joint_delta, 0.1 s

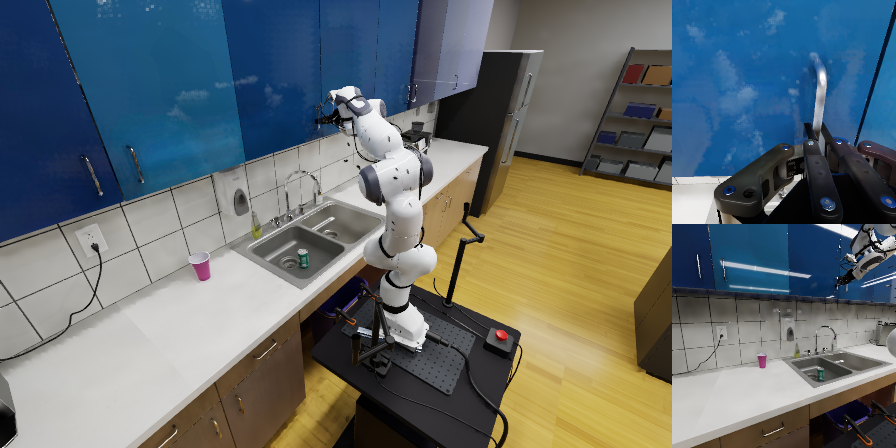R joints -68 -23 29 -112 79 138 103, 578 -263 659, 97 -2 -26, -2 -100 0, 8. Camera -358 853 977, 52 -69 -51, -80 -60 0

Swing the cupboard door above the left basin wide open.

R499495496496502492497492
